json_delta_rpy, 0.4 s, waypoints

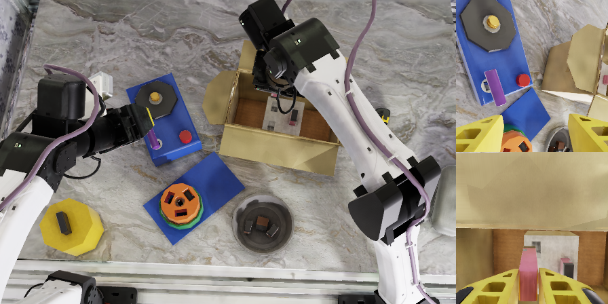R 416 -69 202, 35 -1 -94, -18 -98 -6, 13. L 313 195 216, 52 -43 -74, 12 -82 55, 47. Camera -3 -5 935, 35 3 -94, 4 -100 -2

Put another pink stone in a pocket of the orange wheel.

{"right": {"position": {"x": -0.8, "y": 16.3, "z": 58.6}, "rotation": {"roll": 13.8, "pitch": -9.5, "yaw": -0.9}, "grip": 0.00}, "left": {"position": {"x": 0.0, "y": -32.1, "z": 37.2}, "rotation": {"roll": -16.7, "pitch": 0.4, "yaw": -12.2}, "grip": 0.60}}
